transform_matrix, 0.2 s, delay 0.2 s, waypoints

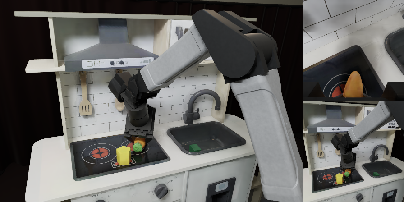R 438 129 21, 57 -29 -77, -45 -89 0, 32. Camera -153 330 412, 86 -34 -37, -36 -93 3
matrix: 0.685 -0.454 0.570 0.438 -0.348 -0.891 -0.291 0.129 0.640 0.001 -0.768 0.021; gripper: 0.032

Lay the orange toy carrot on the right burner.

matrix: 0.684 -0.452 0.572 0.437 -0.347 -0.892 -0.290 0.137 0.641 -0.001 -0.767 0.039; gripper: 0.021
